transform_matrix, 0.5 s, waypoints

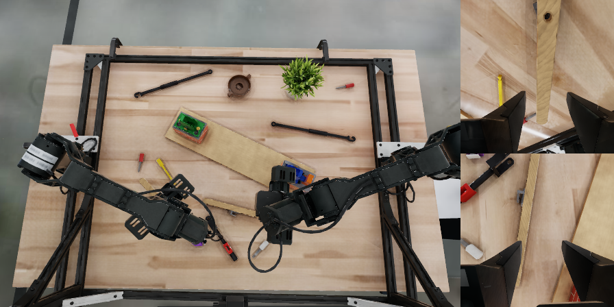R -119 -85 100, 5 41 -91, 100 -8 2, 41. L -113 213 68, 22 28 -93, -71 71 5, 41. Camera -170 12 913, 23 1 -97, 2 -100 0
right matrix: 0.062 0.997 0.051 -0.119 0.911 -0.077 0.406 -0.085 0.409 0.021 -0.912 0.100; gripper: 0.041
left matrix: -0.673 -0.707 0.218 -0.113 -0.650 0.706 0.282 0.213 -0.353 0.048 -0.934 0.068; gripper: 0.041

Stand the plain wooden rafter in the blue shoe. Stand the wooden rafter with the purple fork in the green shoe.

right matrix: 0.202 0.973 0.116 -0.139 0.842 -0.233 0.487 -0.048 0.501 0.000 -0.866 0.042; gripper: 0.042
left matrix: -0.672 -0.707 0.219 -0.111 -0.650 0.705 0.283 0.214 -0.354 0.048 -0.934 0.063; gripper: 0.042
